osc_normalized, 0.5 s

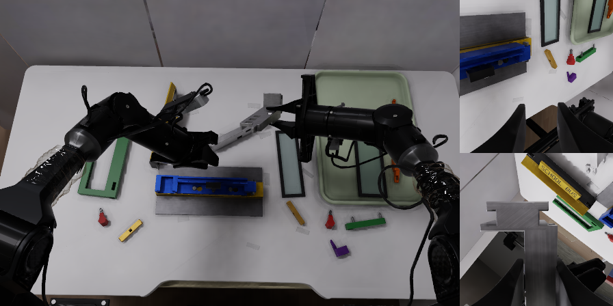R 389 -85 241, 33 82 -46, -78 -4 -63, 21. L 308 43 188, -9 -65 -75, 2 -75 66, 23. Camera 32 2 929, 37 0 -93, 2 -100 1

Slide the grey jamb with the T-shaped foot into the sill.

[0.000, 0.001, -0.007, 0.000, -0.002, -0.014, 1.00, 0.047, -0.075, 0.219, -0.234, 0.271, 0.419, 0.55]
